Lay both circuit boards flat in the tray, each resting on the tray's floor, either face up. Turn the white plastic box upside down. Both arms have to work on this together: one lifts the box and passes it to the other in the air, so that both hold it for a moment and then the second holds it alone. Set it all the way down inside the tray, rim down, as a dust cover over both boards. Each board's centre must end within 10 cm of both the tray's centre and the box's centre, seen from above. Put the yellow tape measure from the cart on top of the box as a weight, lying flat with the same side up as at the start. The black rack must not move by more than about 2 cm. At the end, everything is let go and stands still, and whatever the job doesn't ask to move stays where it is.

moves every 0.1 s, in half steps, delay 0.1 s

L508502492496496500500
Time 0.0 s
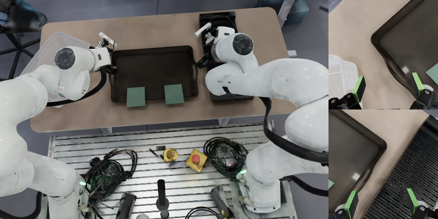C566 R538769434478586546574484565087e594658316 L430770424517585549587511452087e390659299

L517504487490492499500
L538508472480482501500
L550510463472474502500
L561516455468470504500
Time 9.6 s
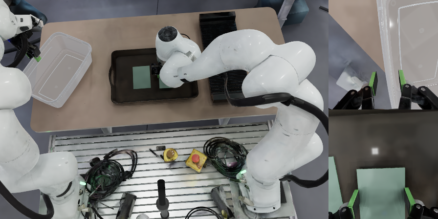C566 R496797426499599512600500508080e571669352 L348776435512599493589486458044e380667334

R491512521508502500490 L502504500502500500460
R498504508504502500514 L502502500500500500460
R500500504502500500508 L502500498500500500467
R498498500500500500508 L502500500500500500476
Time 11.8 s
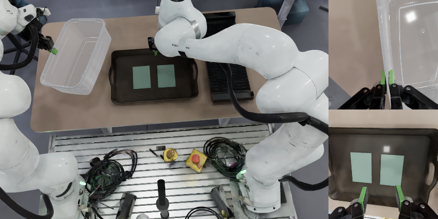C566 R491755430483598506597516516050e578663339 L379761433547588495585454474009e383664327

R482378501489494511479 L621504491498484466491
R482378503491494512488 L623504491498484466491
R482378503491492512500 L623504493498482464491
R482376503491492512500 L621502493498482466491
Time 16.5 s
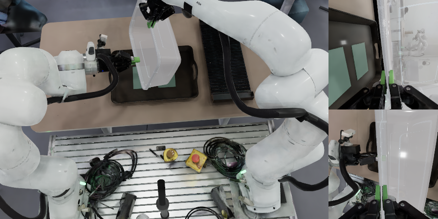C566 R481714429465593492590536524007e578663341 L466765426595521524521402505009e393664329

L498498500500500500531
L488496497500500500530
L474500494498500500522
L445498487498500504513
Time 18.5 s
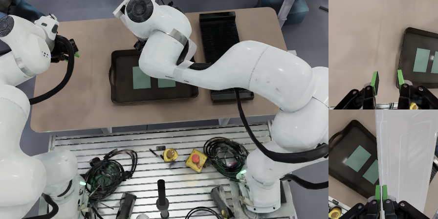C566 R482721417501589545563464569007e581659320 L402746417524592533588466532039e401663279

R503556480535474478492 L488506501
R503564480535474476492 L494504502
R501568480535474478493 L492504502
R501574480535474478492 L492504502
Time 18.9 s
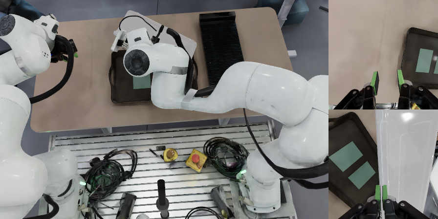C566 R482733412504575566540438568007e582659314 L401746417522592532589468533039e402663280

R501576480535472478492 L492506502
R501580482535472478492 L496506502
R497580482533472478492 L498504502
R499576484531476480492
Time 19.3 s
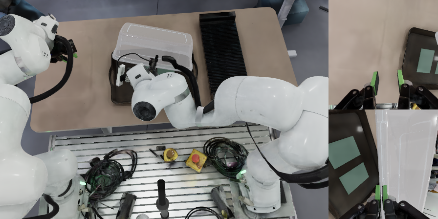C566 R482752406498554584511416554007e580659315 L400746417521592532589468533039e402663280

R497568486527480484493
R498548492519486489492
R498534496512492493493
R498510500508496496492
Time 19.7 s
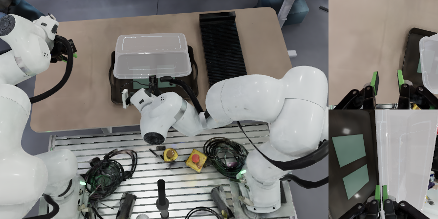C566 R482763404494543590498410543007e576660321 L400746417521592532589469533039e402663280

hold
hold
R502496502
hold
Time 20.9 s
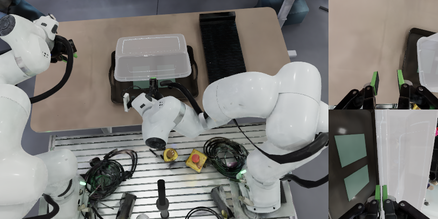C566 R482767403493539592497408539007e573661326 L400747417521592532589469533039e402663280

R498548494508500500492
R498546492508500500493
R499550490
R499548490
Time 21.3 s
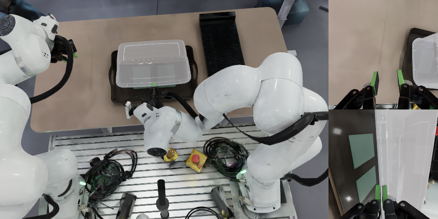C566 R482778401492534594497406533007e566666337 L400747417521592532589469533039e402663280

R499550490
R498544492
R500540492
R500528496
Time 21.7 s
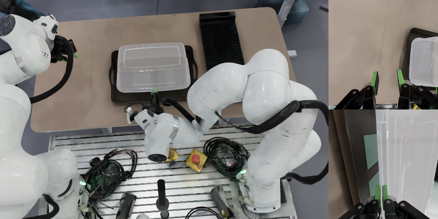C566 R482785400492533594497406533008e562669342 L400747417521592532589469533039e402663280

R500520498
R500512498
R500508498
R500508498
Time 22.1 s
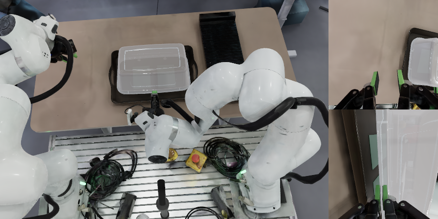C566 R482788399492533594497406533008e560671344 L400747417521592532589469533039e402663280

R500508498
R500508498
R500506498
R500504500
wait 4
R500498502502500500514
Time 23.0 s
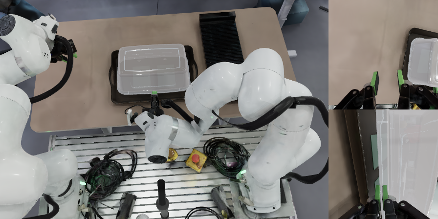C566 R482789399492534594497406534008e560671344 L400747417521592532589469533039e402663280

R500494502502500500506
R500492500490500499506
R500496494476500499500
R500490492466500498500
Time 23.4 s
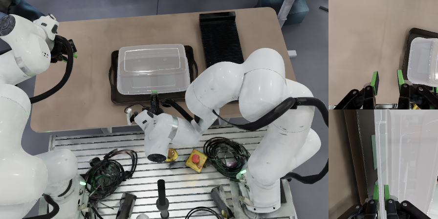C566 R482789399493539592497408539013e561670343 L400747417521592532589469533039e402663280

R503488488466500496500
R506480474472496494500
R506470462480492493500
R514456427477486491500
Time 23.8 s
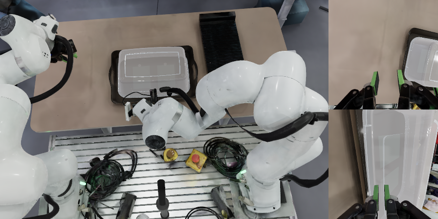C566 R482786396493559580494419559013e570664333 L400747417521592532589469533039e402663280

R520446401467480486500
R535454388463478486540
R549476385463480484540
R557514385459480482540
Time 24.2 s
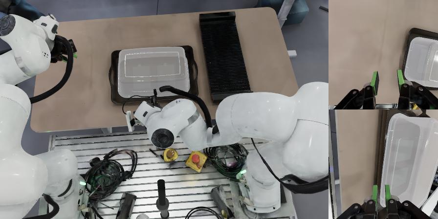C566 R485778376488576563478436573021e583659308 L400747417521592532589469533039e402663280

R553522389459478484540
R548546401459478484540
R541564410459478484540
R530588426457478481534
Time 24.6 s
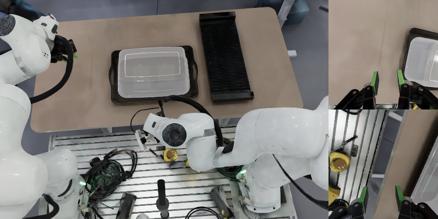C566 R496786351491594533457467584063e592659305 L400747417521592532589469533039e402663280

R520598433459478484525
R515596447465480486515
R511586457469482488506
R506558472478488493500
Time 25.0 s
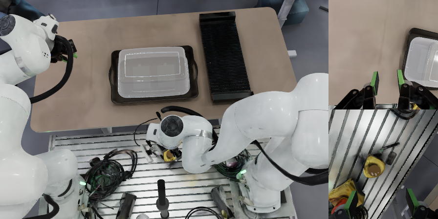C566 R499804341497600509443491582087e584659316 L400747417521592532589469533039e402663280

R503538480486494495500
R505512490
R504502494
R502498498
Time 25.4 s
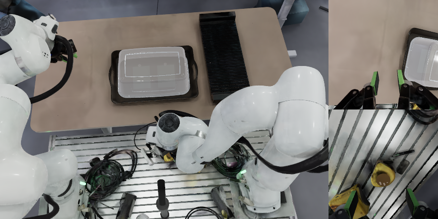C566 R499810338500600500440500580087e576660321 L400747417521592532589469533039e402663280

R504498498
R506500498
R506500498
R504498498
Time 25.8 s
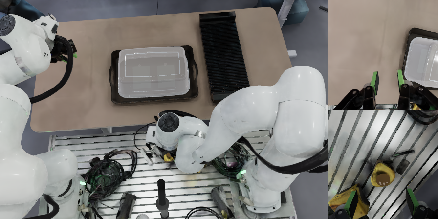C566 R499810338500600500440500580087e576660321 L400747417521592532589469533039e402663280

hold
hold
hold
hold
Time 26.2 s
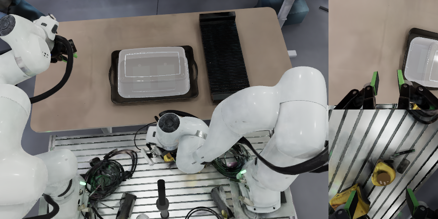C566 R500810338500600500440500580087e576660321 L400747417521592532589469533039e402663280

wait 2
R500504500500504500500
R500508502500510500500
R500518504500520500500
R502524506500526500500
R502526508500528500500
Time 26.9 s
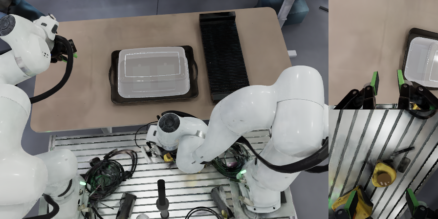C566 R500813338501600499451501587087e574661322 L400747417521592532589469533039e402663280

R500524508502528500500
R500528508502528500500
R500532506500530500500
R500544506500524502500
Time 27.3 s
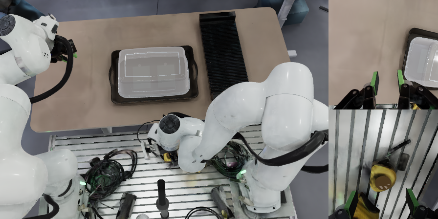C566 R501818339501600500469500595087e569662326 L400747417521592532589469533039e402663280

R500552506502518502500
R500552504502510500500
R498544502
R494524504
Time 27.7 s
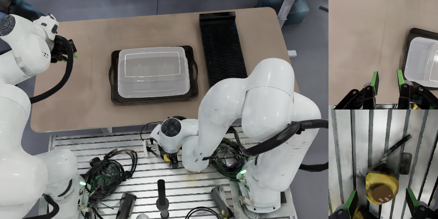C566 R501828340500600500479500598087e560667332 L400747417521592532589469533039e402663280

R498516500
R498508502500500500460
R498506502500500500460
R498504502500500500460
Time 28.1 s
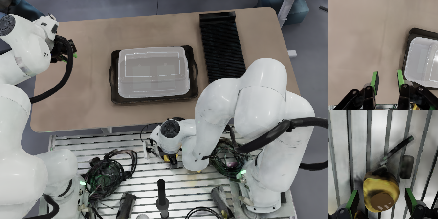C566 R501830340500600500479500598079e557669333 L400747417521592532589469533039e402663280

R500502502500500500460
R500502502500500500460
R500502502500500500460
R500500502500500500460
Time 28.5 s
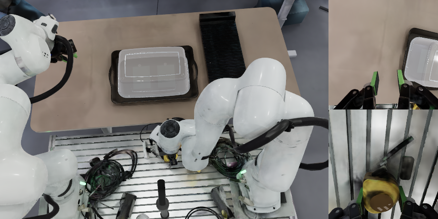C566 R501831340500600500479500598060e558668333 L400747417521592532589469533039e402663280

R500482502500500500460
R500464502
R502418502
R504388498
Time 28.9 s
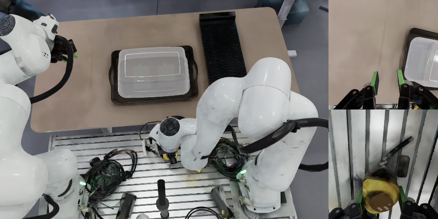C566 R500826340500600500479500598060e562666331 L400747417521592532589469533039e402663280

R504368500
R504368500
R499374514
R496374526
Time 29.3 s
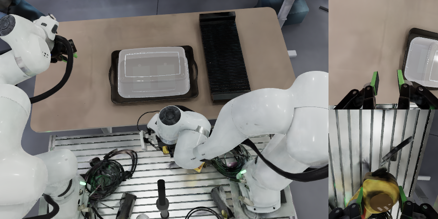C566 R500800342500600500479500598060e584659315 L400747417521592532589469533039e402663280

R491382548
R487390559
R481406581
R479418593
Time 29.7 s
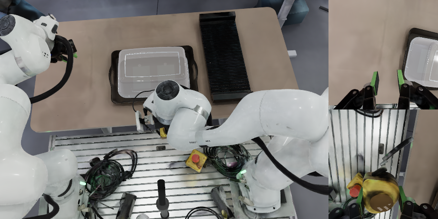C566 R498776353500600500479500598060e595658309 L400747417521592532589469533039e402663280

R476432603
R472440607
R470448610
R469454612
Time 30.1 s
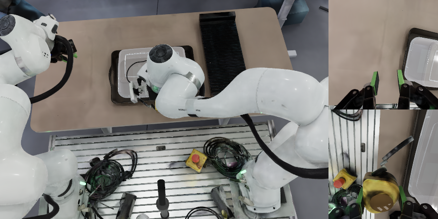C566 R492761378500600500480500598060e588659318 L400747417521592532589469533039e402663280

R469466616
R467476616
R467490618
R467500616
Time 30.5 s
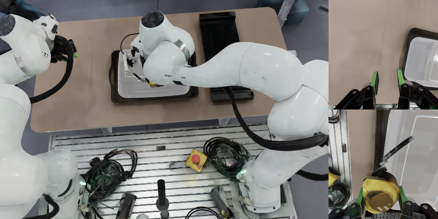C566 R486756404500600500480500598060e577661331 L400747417521592532589469533039e402663280

R472516599
R475528581
R483538547
R488542529
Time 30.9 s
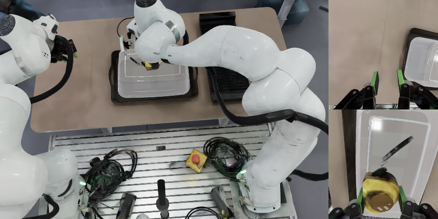C566 R482762421501600500480501598060e569666342 L400747417521592532589469533039e402663280

R493530510
R496516504
R498504498500500502527
R498502496500500502527
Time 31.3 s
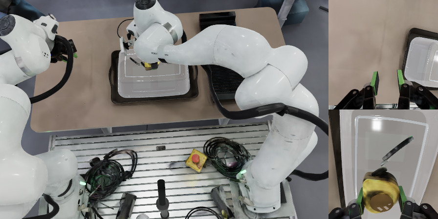C566 R481768424501600500480500598060e566669346 L400747417521592532589469533039e402663280

R498500496500498500527
R498496494500498500520
R498496494500500500511
R498498494
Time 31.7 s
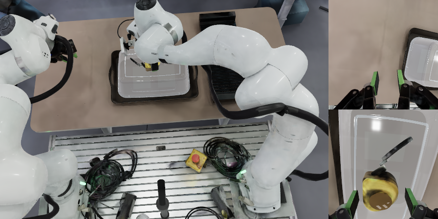C566 R481768424500600500479500598086e566669346 L400747417521592532589469533039e402663280

R498498494
R498498496
hold
hold
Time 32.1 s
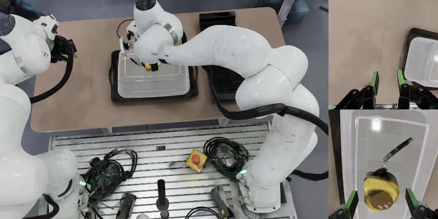C566 R481768423500600500479500598087e566669346 L400747417521592532589469533039e402663280

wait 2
R500482500
R500464500
R517424491
R535402482
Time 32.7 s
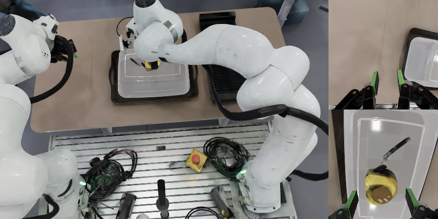C566 R481763423500600500479500598087e568667344 L400747417521592532589469533039e402663280

R562416470
R578448463
R562484470
R537488482
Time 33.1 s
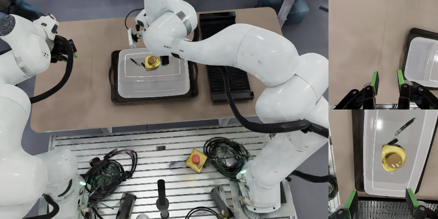C566 R493748417501600500479500598087e577662335 L400747417521592532589469533039e402663280

R510496495
R504502500
hold
hold
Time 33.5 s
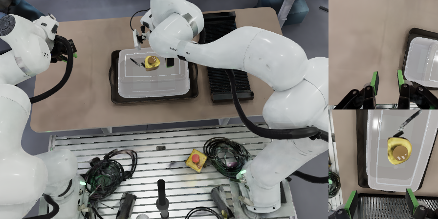C566 R496747415500600500479500598087e580661331 L400747417521592532589469533039e402663280

hold
hold
hold
hold
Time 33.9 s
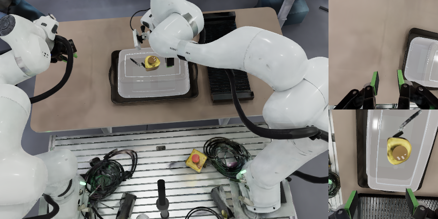C566 R496746415500600500479500598087e580661331 L400747417521592532589469533039e402663280

hold
hold
hold
hold
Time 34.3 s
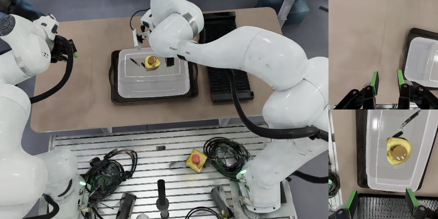C566 R496746416500600500479500598087e580661331 L400747417521592532589469533039e402663280

hold
hold
hold
hold
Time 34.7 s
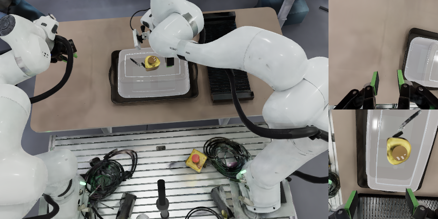C566 R496746416500600500479500598087e580661331 L400747417521592532589469533039e402663280

done
